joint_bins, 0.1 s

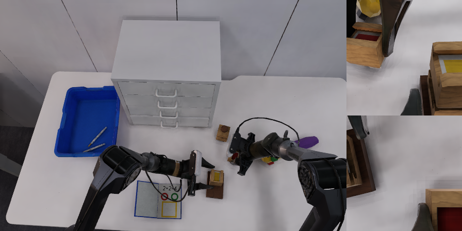R joints 6 112 -50 46 28 -105, 328 -192 39, 13 38 -91, 94 -34 -1, 46. L joints -36 137 -61 69 -58 -18, 246 -91 50, -9 -91 -41, -100 9 1, 69. Camera 1 7 1014, 46 4 -89, 2 -100 -4

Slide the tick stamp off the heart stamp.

128 128 128 127 128 128 2 132 125 132 132 126 129 180
